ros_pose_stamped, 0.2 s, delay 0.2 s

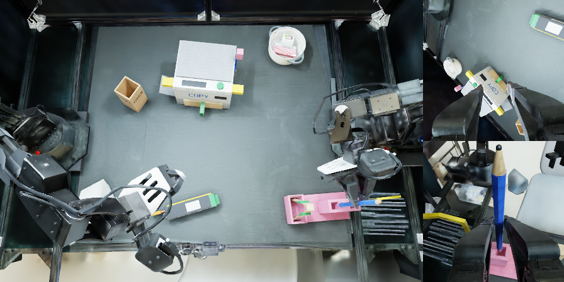R -205 -340 218, -87 -27 -41, -29 96 -1, 10. L -167 64 325, 30 -54 -79, -45 65 -61, 29. Camera -236 -4 906, 25 0 -97, -1 -100 0
right_pose: {position: {x: -0.2054, y: -0.3395, z: 0.2176}, orientation: {x: 0.118, y: -0.830, z: 0.085, w: 0.538}}
right_gripper: {position: 0.0101}
left_pose: {position: {x: -0.1669, y: 0.0639, z: 0.3248}, orientation: {x: -0.272, y: 0.905, z: -0.319, w: 0.070}}
left_gripper: {position: 0.0291}

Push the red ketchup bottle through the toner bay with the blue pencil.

right_pose: {position: {x: -0.2054, y: -0.3348, z: 0.2216}, orientation: {x: 0.115, y: -0.831, z: 0.078, w: 0.539}}
right_gripper: {position: 0.0000}
left_pose: {position: {x: -0.1670, y: 0.0638, z: 0.3248}, orientation: {x: -0.272, y: 0.905, z: -0.319, w: 0.069}}
left_gripper: {position: 0.0289}
